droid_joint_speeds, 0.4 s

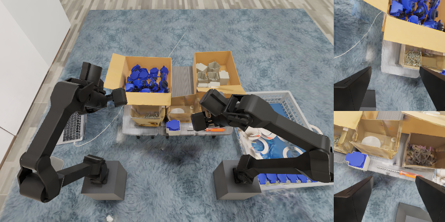R joints 59 62 69 -74 23 40, 169 -154 220, 52 13 -84, 25 -97 1, 59. L joints -15 61 71 -72 0 -25, 227 246 228, 47 -13 -87, 12 -97 21, 69. Camera -197 15 822, 55 0 -84, 0 -100 0

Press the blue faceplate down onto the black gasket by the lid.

[-0.04, -0.08, -0.02, -0.01, -0.01, -0.08, 0.30, 0.00, 0.00, 0.00, 0.00, 0.00, 0.00, 0.21]
